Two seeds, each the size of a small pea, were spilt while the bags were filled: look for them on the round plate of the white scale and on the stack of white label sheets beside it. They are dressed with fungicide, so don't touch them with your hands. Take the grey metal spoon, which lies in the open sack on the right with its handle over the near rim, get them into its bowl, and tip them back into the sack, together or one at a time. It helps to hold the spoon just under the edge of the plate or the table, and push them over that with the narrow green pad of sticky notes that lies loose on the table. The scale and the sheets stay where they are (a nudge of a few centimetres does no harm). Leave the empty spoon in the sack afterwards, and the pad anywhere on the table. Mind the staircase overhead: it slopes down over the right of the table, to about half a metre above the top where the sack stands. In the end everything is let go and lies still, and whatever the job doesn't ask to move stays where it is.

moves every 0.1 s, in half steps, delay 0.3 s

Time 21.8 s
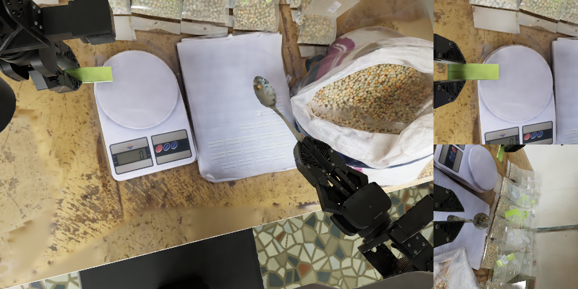C573 R577640273449538577584506553014e652565169 L483659299530595506517501401025e429587219

R565500479498516498490 L455534485501482494490
R573502480500518498490 L457550487501482494490
R567506481498516498490 L461550486498484496490
R568506489498518498490 L473540491498488496490
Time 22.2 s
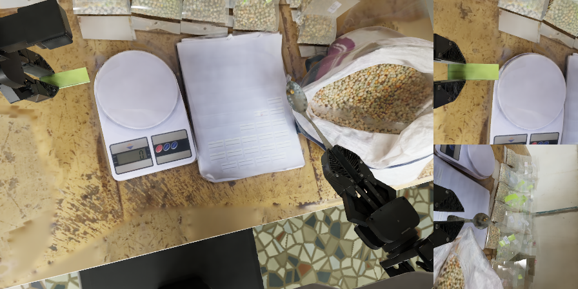C573 R590635269458538582590506543014e650554165 L472662296534593513533500406025e426584209

R575508498498522498490 L483534494500490496490
R566508499496518498490 L486530496500492498490
R559510513496518498490 L496520498
R558514523496520496490 L500514500
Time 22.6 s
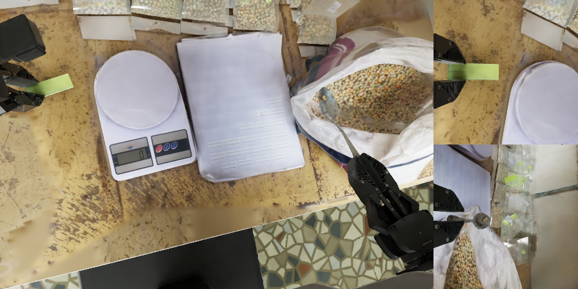C573 R603635267469539587595506531014e648549163 L466672294535592516542500409025e426585205

R549510526496520498490 L500512500
R528502517500512498490 L498508500
R516506518498508498490
R516516520496512500490
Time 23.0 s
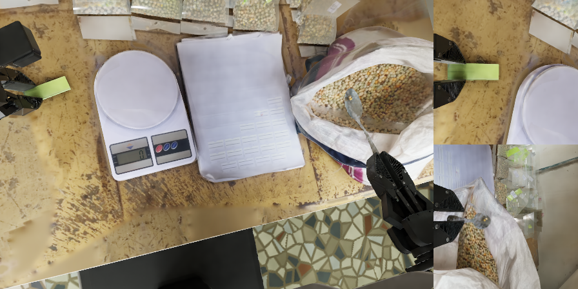C573 R615639269482542589598506517014e647548162 L464676293536592517545499411025e427586204

R514512522498512500490
R510510517498510500490
R507504513498506500490
R505504511498506500490
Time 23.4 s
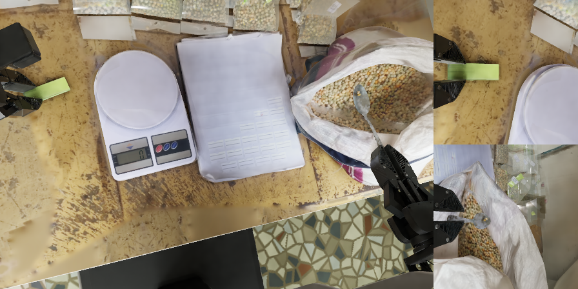C573 R619641272489545589599506509014e646551162 L464676293536592517545499411025e427587204

R505506511498506500490
R503508510498506500490
R503508510498506500490
R503508510498506500490
